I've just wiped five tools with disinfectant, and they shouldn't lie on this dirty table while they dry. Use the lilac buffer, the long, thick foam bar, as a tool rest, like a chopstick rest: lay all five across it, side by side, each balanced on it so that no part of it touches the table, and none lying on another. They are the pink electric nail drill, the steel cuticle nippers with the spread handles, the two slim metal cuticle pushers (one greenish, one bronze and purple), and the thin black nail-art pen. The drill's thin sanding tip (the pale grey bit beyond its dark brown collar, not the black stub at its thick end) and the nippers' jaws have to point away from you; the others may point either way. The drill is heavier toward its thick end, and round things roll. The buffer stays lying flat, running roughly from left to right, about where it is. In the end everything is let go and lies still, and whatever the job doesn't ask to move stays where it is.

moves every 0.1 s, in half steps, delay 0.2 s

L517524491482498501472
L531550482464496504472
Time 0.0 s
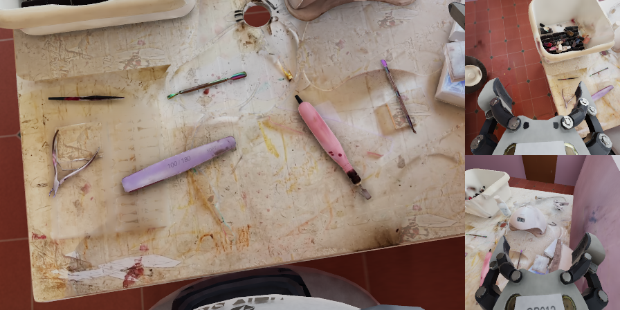C577 R570669341463529588592501538127e598685215 L399658317510557581599499488126e391664202

L556584471444496507460e439430543
L570610462427494508460e422392568
L569628456421494509460
L565628458425494508460
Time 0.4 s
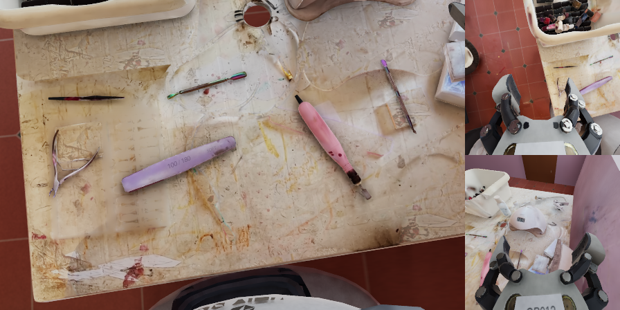C577 R570669341463529588592501538127e598685215 L410674311505584554600497495074e384655210

L556638461429494508461e489410616
L548652459429492508475e515440623
L530638470445494509490e524472596
L515614481465496508500e526496564
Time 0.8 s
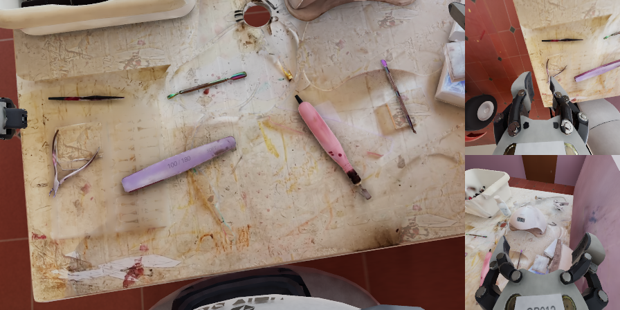C577 R570669341463529588592501538127e598685215 L422697304503599515600497499022e379640226

L502556492488498505500
L498514498
hold
hold
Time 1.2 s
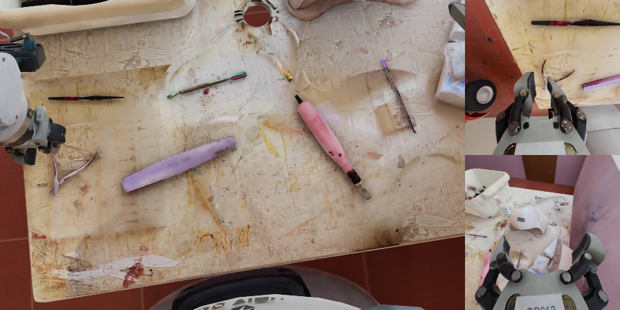C577 R570669341463529588592501538127e598685215 L424711301500600500600500501021e382639236

hold
L500504500500502500500
L500510500
L502514498500504500500
L502514496e496480508
L502514498e495474510
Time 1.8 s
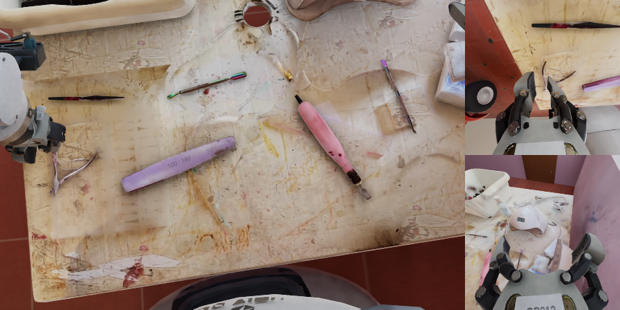C577 R570669341463529588592501538127e598685215 L424712302500600501600500499021e382638236

L492510500
L494510500
L498510498
L500512498e500486506
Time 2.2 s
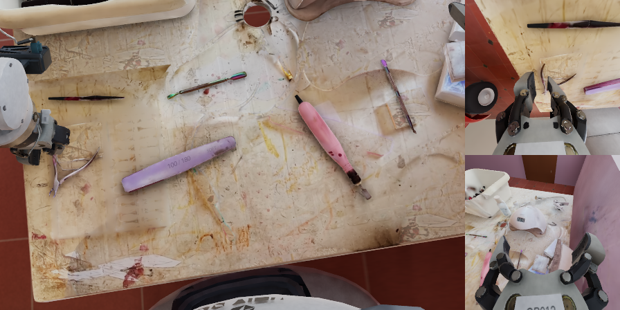C577 R570669341463529588592501538127e598685215 L424715302499600501600501498021e382635238

L502514496e500482508
L494510500
L494508500
L498510498
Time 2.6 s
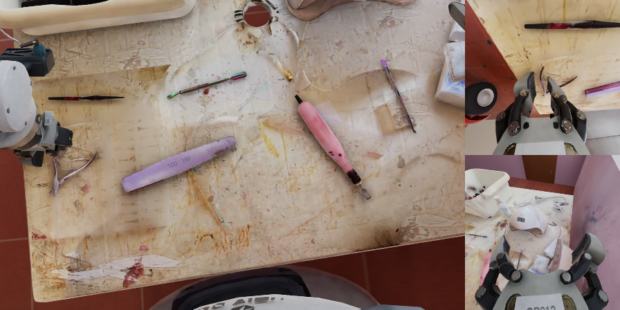C577 R570669341463529588592501538127e598685215 L424717302500600501600500498021e382634238

L500500500
hold
L500500498
hold
L500500498500500500479
L500500498500500500479
L500500500500500500490
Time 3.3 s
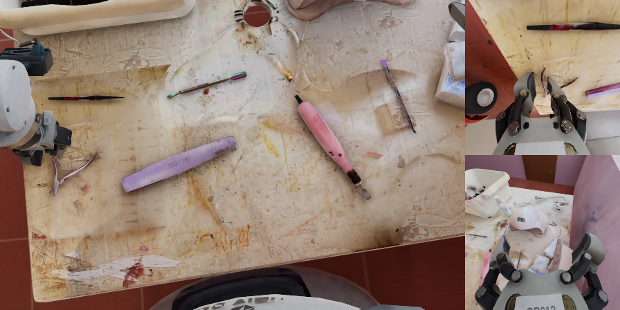C577 R570669341463529588592501538127e598685215 L424717302500600501600500499011e382634239

hold
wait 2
L502474498500504500496
L504448498500508500496
L526444498502542500496
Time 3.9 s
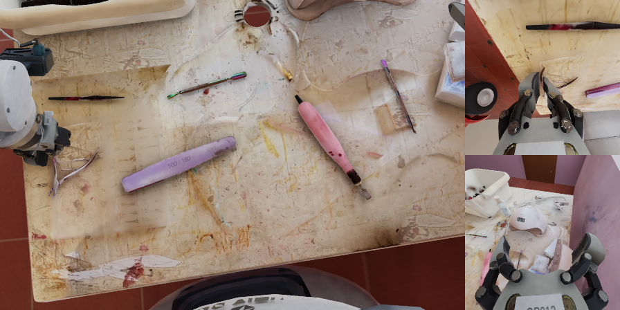C577 R570669341463529588592501538127e598685215 L424716301500600500600500498005e382633239

L548454493502574498496
L559472483500584498496e507468524
L559482483500584500496e508468527
L557488481500586502496
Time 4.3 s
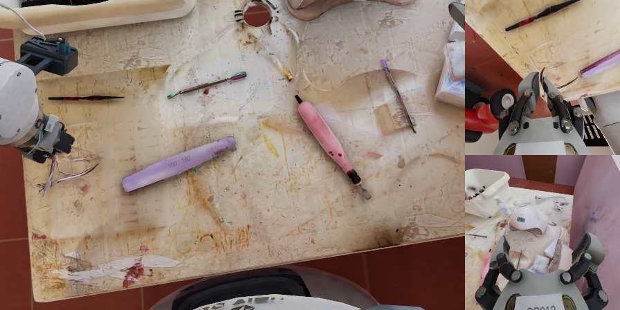C577 R570669341463529588592501538127e598685215 L432707299501600501590500456005e382629241

L557490481502586500496
L557492481500584500496
L559494483500584500496
L561498484500584500496e524476537
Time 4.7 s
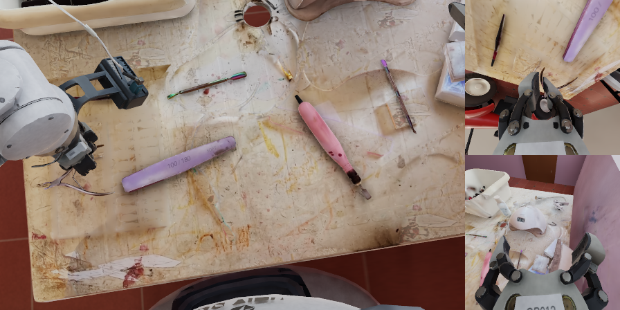C577 R570669341463529588592501538127e598685215 L442705296501600500548500412005e384625246

L559500481500584498496e524472537
L553502481500586502496
L555504481500584502496
L561510480500584500496
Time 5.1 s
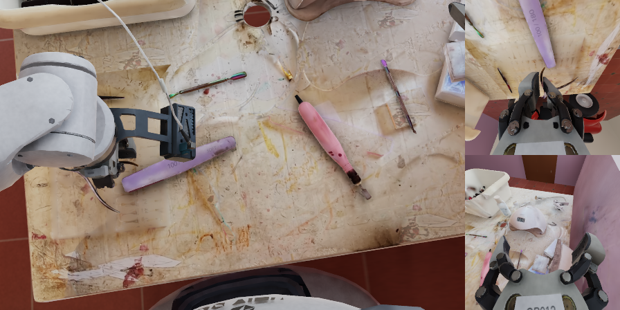C577 R570669341463529588592501538127e598685215 L453705293501600500488500401005e389623252

L559514479500584498496
L547522481498566498496e540456540
L533526484496546500496e545428545
L504514496500524506496
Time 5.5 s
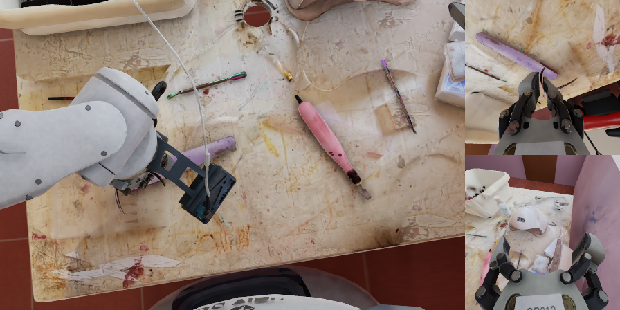C577 R570669341463529588592501538127e598685215 L466708289503600500436502423005e395621258

L496504500500506504496
hold
hold
hold
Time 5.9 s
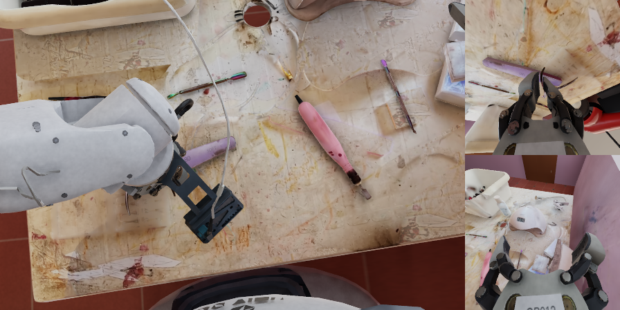C577 R570669341463529588592501538127e598685215 L466710288501600499429500430005e399615263

L500512500
L500524500500496500496
L500524496e515488511
L500518496e519474513
L496506502
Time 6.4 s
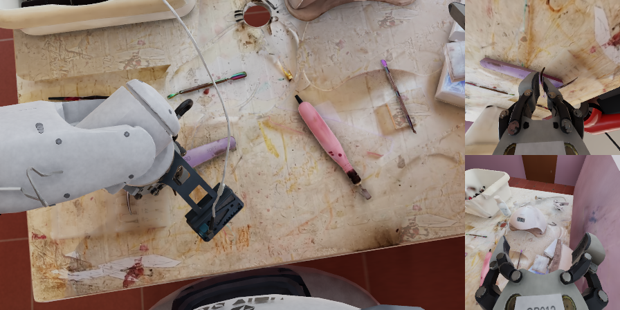C577 R570669341463529588592501538127e598685215 L467713288502600499430501428005e400615263

L496502502
hold
hold
hold
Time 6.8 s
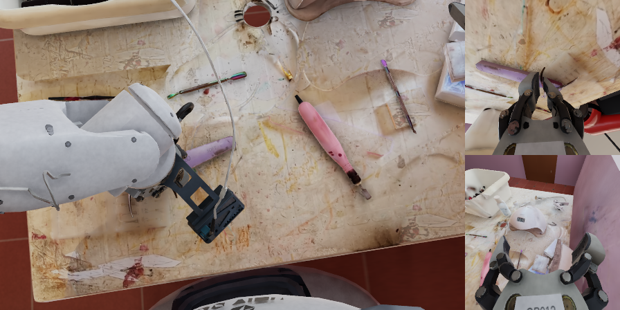C577 R570669341463529588592501538127e598685215 L466714288501600499430500428005e402612264

L500500500500500500514
L500500500500500500509
L502476504500498500507e514456507
L504452506500494500500e518432505
L517452553504462502500
L533470590502432502500
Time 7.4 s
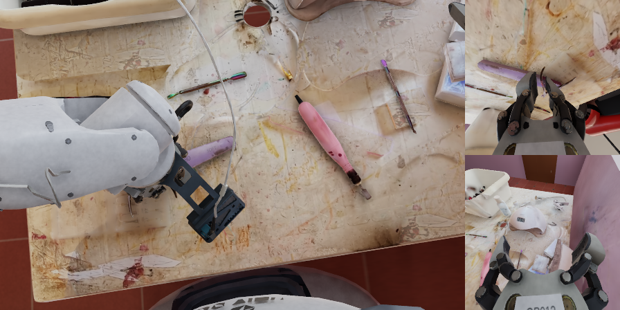C577 R570669341463529588592501538127e598685215 L467709289502600498432500427014e405608266

L538486612504422502507
L540496612504420502507
L540508610502420502505
L542518609500420502500
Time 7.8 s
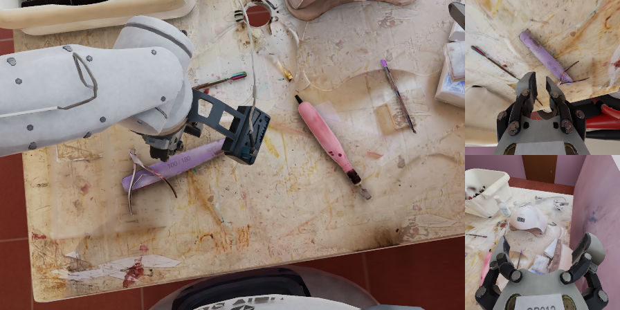C577 R570669341463529588592501538127e598685215 L474706307501600500480500402020e416604271

L533528584500440500500e561562522
L525532558502458500500e543560513
L515524523500478498500
L510508505498494498500
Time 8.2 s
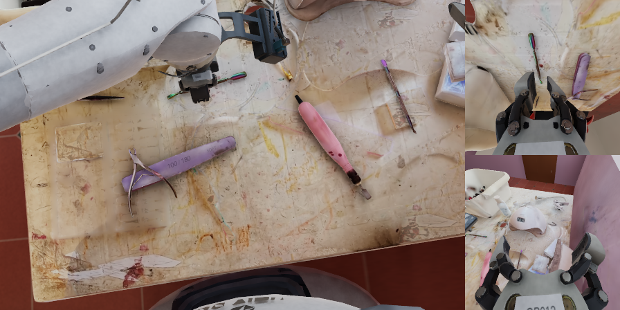C577 R570669341463529588592501538127e598685215 L480710325500600501524501403020e428611276

L504500498
L504500498
L504500496
L504500496
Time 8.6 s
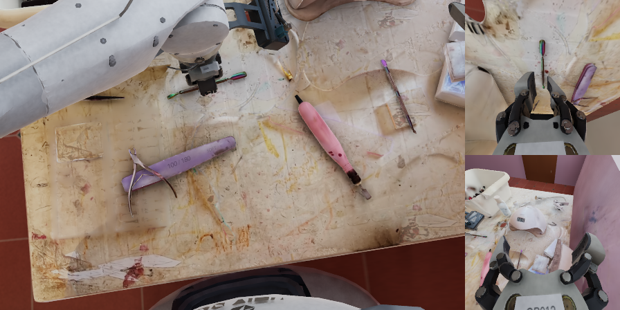C577 R570669341463529588592501538127e598685215 L481711326500600501527501404020e430614276

L502500496
hold
hold
hold
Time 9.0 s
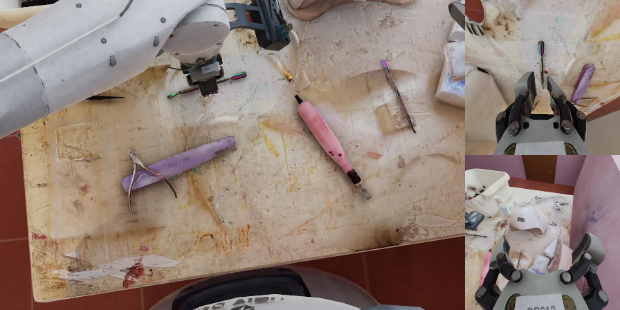C577 R570669341463529588592501538127e598685215 L481711325500600500527500404020e430615276

hold
L500512500
L500526500
L500530500
L498526500
L498514502500500500493
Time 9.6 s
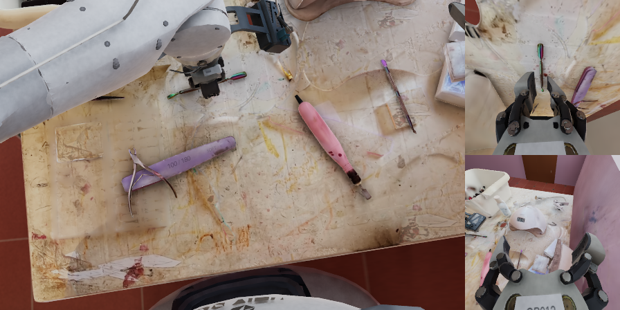C577 R570669341463529588592501538127e598685215 L481715325501600500527500404020e431616276

L498508502500500500493
L498504502502500502481
L498502502502502502485
L500502500500502500495
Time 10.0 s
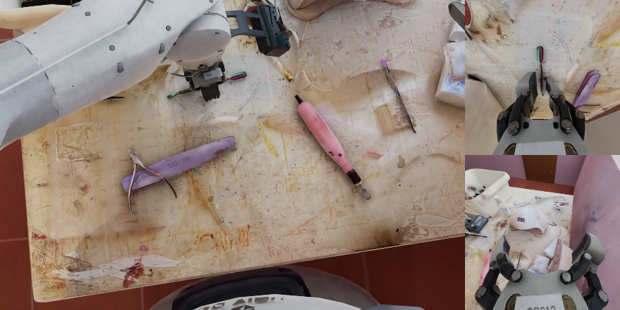C577 R570669341463529588592501538127e598685215 L481717325501600500527500404006e432618276

hold
hold
hold
L498474498500504500496
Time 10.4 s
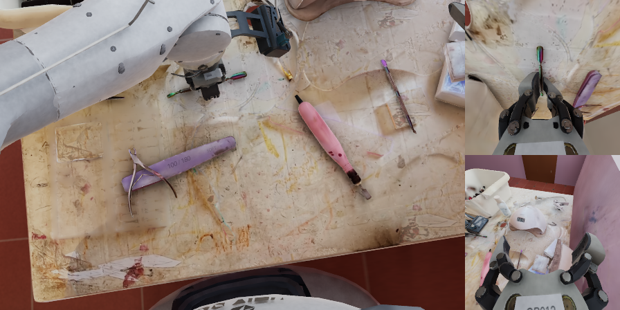C577 R570669341463529588592501538127e598685215 L481717325501600500527500404004e431616276

L496446496500506500496
L488436473502542500496
L481444449502576500496
L478466431500588500496e433472480
L474480432500586500496e433490478
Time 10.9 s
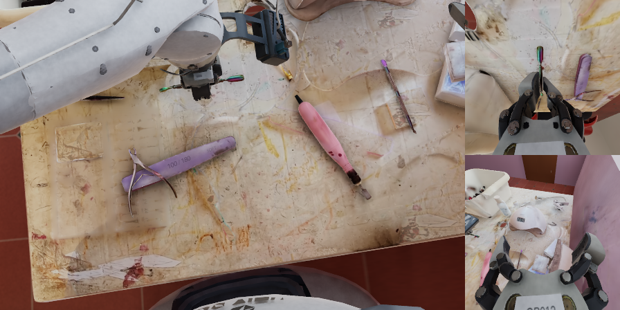C577 R570669341463529588592501538127e598685215 L479707320500600500497500400004e425611275

L480490429498586498496
L480494427498586498496
L482502427496586498496
L476508428498586500496e495430486
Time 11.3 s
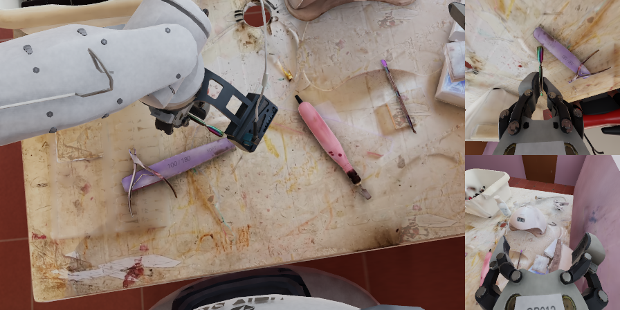C577 R570669341463529588592501538127e598685215 L474705307500600501438501422004e414606271

L469520442500572504496e500450492
L473530450498556504496
L486520473498526502496
L496504494e504490500
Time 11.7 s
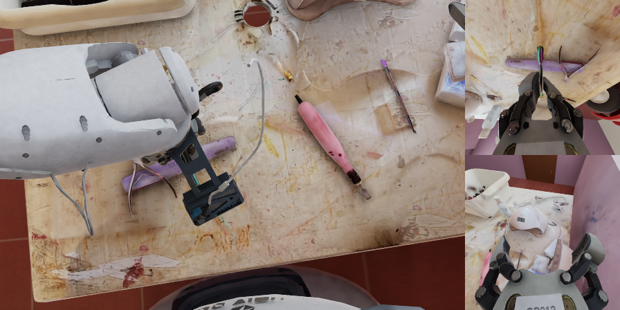C577 R570669341463529588592501538127e598685215 L470709295500600500408500462004e412599269

Le506490500
hold
hold
hold
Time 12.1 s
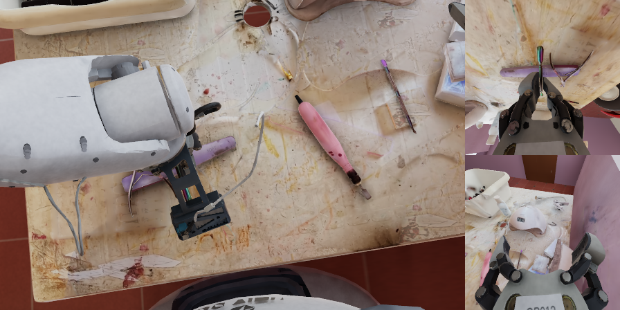C577 R570669341463529588592501538127e598685215 L470710294500600499407500464004e413599269

hold
L500510502
L500522502500496500496
L498524500e525490509
L498518498e534478508
L492508504
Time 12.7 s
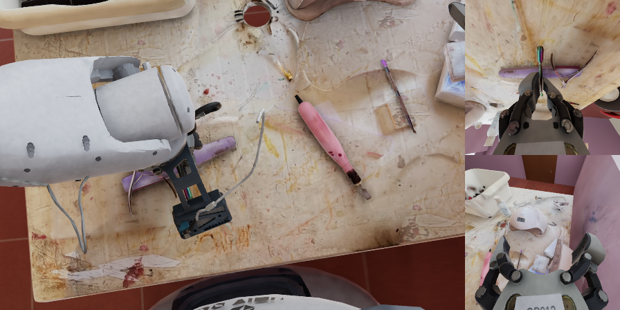C577 R570669341463529588592501538127e598685215 L471713294502600499408501462004e414599269

L494504504
L498500500
hold
L498500500500500500514
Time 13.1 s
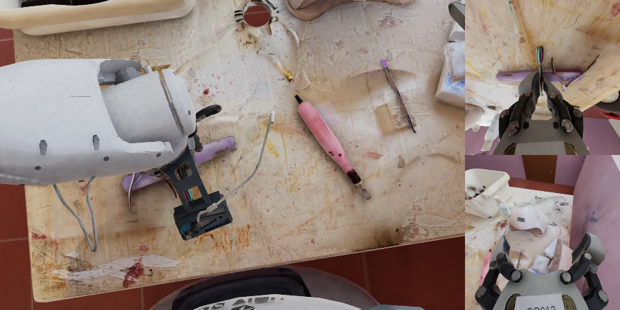C577 R570669341463529588592501538127e598685215 L470713295501600499407500462004e417596270

L498500502500500500509
L494474506500496500507e516458493
L489450509500490500500e517436485
L450454541502458502500
L416472565502424502500
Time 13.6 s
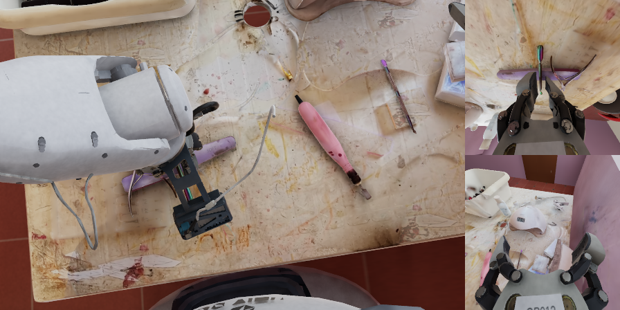C577 R570669341463529588592501538127e598685215 L469709295501600499409500459013e417593269

L393490580502410502507
L399500578502410502507e480500491
L397512578502410502505e494508500
L395518580502412504500
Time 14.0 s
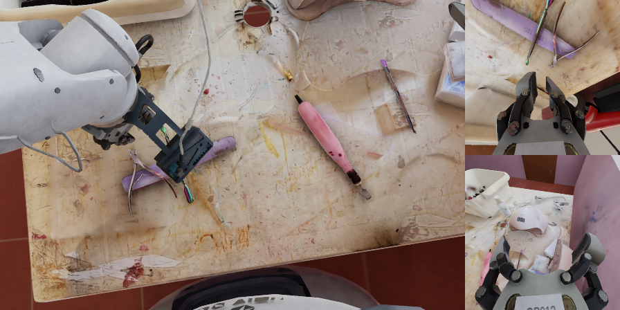C577 R570669341463529588592501538127e598685215 L452706308502600499449500414019e412590266

L416528561500432502500
L439536543500452502500
L473524516500478502500
L490510503
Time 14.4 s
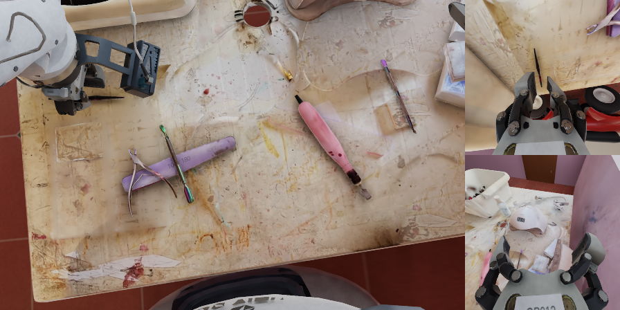C577 R570669341463529588592501538127e598685215 L436710321501600500497500400020e412593267

hold
hold
L502514500
L502526500
L502530498
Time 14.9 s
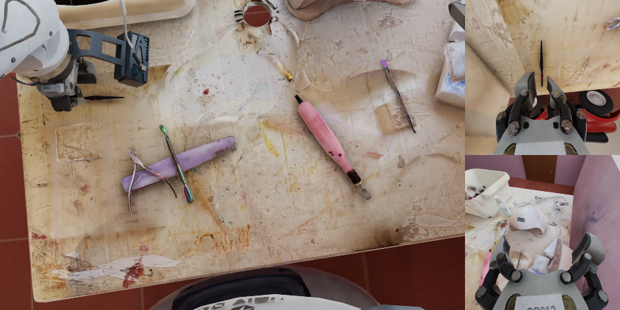C577 R570669341463529588592501538127e598685215 L435712321500600500499500400020e412596268

L500526500
L500516500500502498494
L500508500500502498494
L500502500500500500482
